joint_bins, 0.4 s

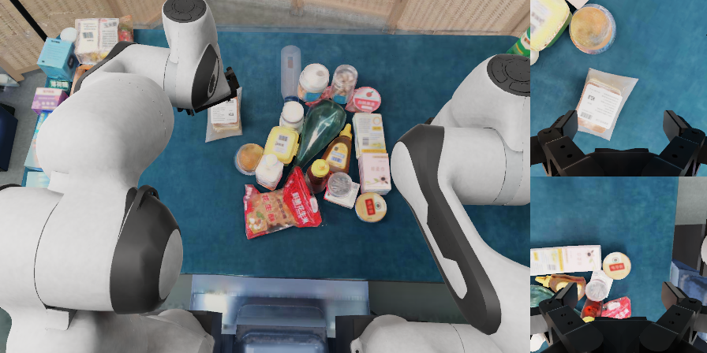R joints -1 -41 1 -154 0 112 45, 322 -249 300, -3 0 -100, -100 0 3, 85. L joints -12 6 4 -130 0 137 101, 526 183 173, 1 1 -100, -45 89 1, 85. Camera 54 36 1060, 32 1 -95, 3 -100 -1

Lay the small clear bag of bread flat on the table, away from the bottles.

128 128 128 128 128 128 128 255 133 178 119 163 128 142 192 255
